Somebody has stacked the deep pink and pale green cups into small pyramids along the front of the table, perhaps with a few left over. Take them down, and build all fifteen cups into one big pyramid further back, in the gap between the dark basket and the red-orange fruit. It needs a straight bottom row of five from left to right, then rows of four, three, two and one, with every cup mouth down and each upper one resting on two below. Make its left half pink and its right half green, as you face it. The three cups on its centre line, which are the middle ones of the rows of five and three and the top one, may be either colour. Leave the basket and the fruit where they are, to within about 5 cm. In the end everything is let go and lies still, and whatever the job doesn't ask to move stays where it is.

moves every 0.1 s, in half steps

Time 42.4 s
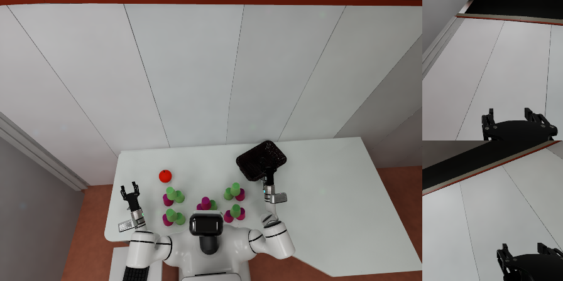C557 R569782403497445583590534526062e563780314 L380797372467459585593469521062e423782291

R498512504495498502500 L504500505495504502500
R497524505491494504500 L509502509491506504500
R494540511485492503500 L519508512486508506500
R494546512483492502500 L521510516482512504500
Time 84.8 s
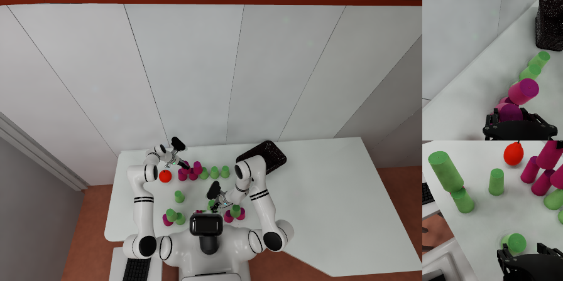C557 R495832358464592518544499590061e529702347 L454817410528592527569500428045e432707346

R480554503 L498518499
R483550498 L498514499
R488536496 L497510501
R493526496 L497506501
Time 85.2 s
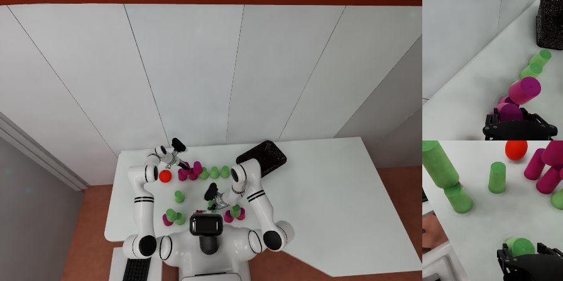C557 R492840359464592518544499590061e526711348 L454820410528592527570500428045e431709346

R497512496498500499475 L497504501502500501518
R500504496498500499475 L500502500502500501518
R499502497498500499483 L500500500500500500514
R499500497498500499491 L498496504
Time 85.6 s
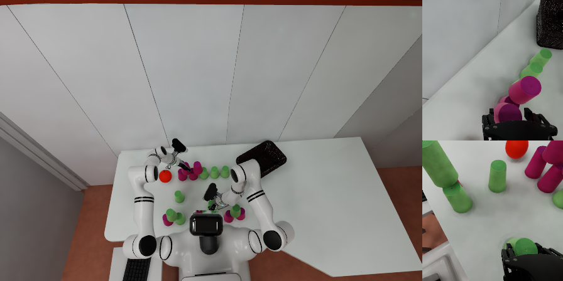C557 R492841359465592517544500590046e525712348 L454820410528592527570500428061e431710346

R500500496500500500491
R500500496500500500491
hold
R501488503 L496492498
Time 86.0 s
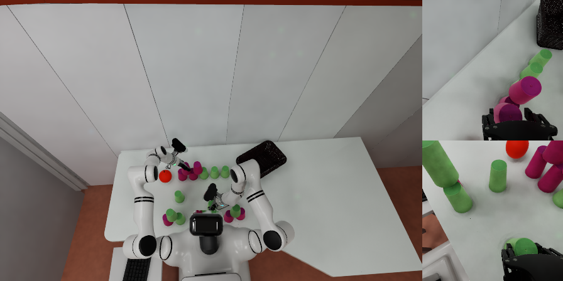C557 R492841358465592517544500590046e525712348 L454820410528592527570500428062e431709346

R503474504 L497484496
R502458514 L497474494503502499500
R502452522 L494470490
R506446532 L490468481505500496500
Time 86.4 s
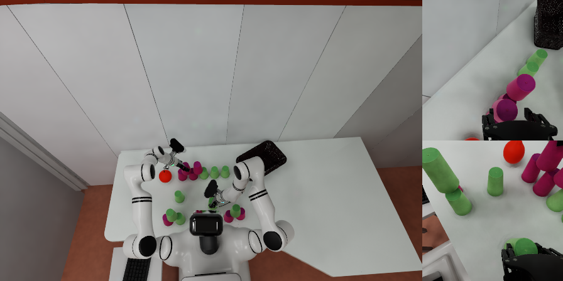C557 R493834361465592517544500590046e529704348 L452816407529592527569500428062e428703344

R508442536 L490464477505500496500
R510444541502502501490 L483462464505498496500
R509448543 L483460459507500495500
R509454543501504503490 L479464450505500494500
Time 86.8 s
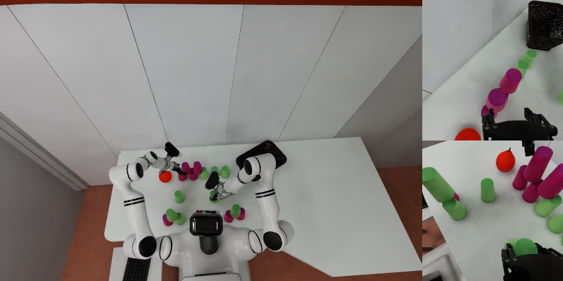C557 R495823368465592517544500590046e538696348 L449809398532590530569500427062e420693339

R509456543 L477466449505500494500
R512462542 L476472447505500494500
R510462546 L475474444505500494500
R513466545500504500490 L473478443505500494500
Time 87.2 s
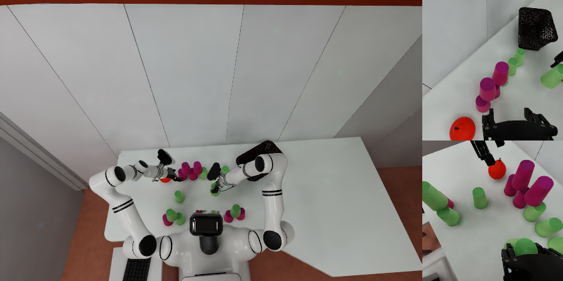C557 R496816376465592517545501589046e548693348 L445804386537587533567499426062e407687330

R513468545 L473480443505500494500
R513472545502504501490 L474482441505500496500
R513472548 L474484441505502496500
R512476549500504500490 L474486441505502496500
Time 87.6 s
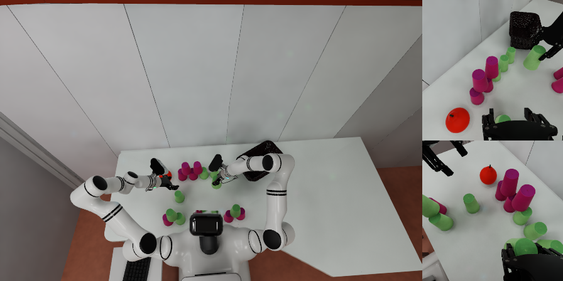C557 R499810385465592518547500588046e554692348 L441800374540585535566499425062e395685319

R512478551500506500490 L473490440505500496500
R513484548500508500490 L476492438504502497500
R511486549500506500490 L474494437502502496500
R510490550500506500490e517526511 L474496437502502496500
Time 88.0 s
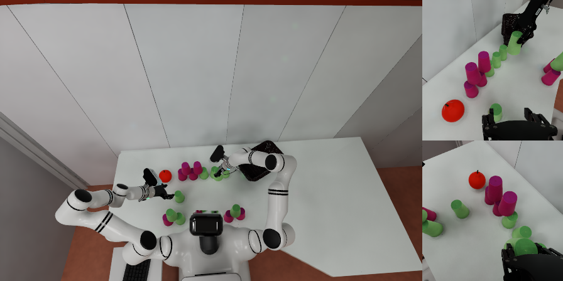C557 R501807394466592520550500587046e556694349 L437799363543583536564500423062e388685308

R510496550500506500490e512530511 L475498435502502496500
R515508549500506500490 L478502434502504496500
R509512548499508502490 L478506434502504496500
R506520544497508501490 L479512433499502497500
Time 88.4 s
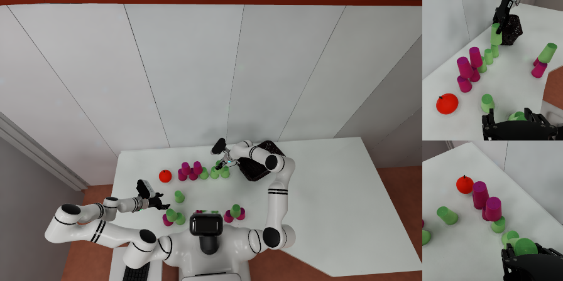C557 R503807406467592522555500584046e557701352 L433799348547581536560501420062e382685295

R506524537498506499490 L482514436499502497500
R501520519 L487510460
R498522512499504502490 L492514469499500497500
R498522512 L497516471
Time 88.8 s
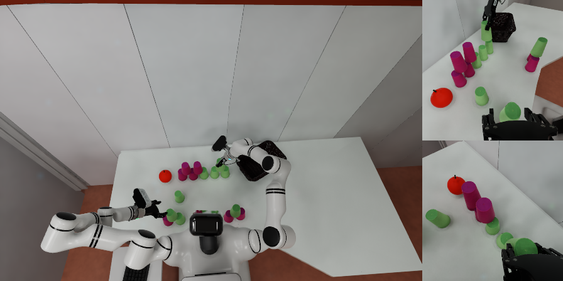C557 R504811411468592522557500582046e556707354 L430802340548580535558501418062e381686290

R499522511 L497518471499502497500
R497516510 L499514477
R497512505500502500490 L499508488
R497510501 L503510495
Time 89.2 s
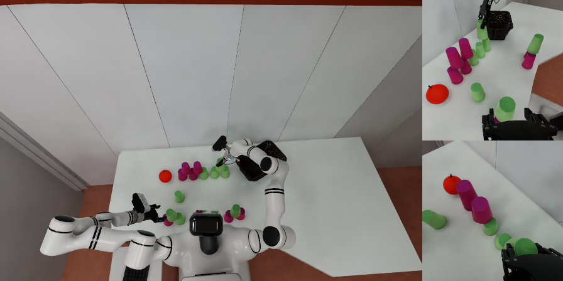C557 R504813413468592523558500581046e555711354 L430804336549580534557500418062e379688288

R497510501 L504512497
R498512504 L504514497
R500512504 L504512497500502500500
R499512502 L504512497
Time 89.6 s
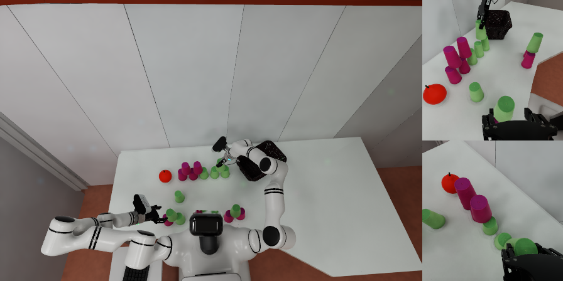C557 R504816413468592523558500581046e554712355 L431807335549580534556500417062e378691288

R496510503 L501512498
R496506503 L501508498
hold
hold
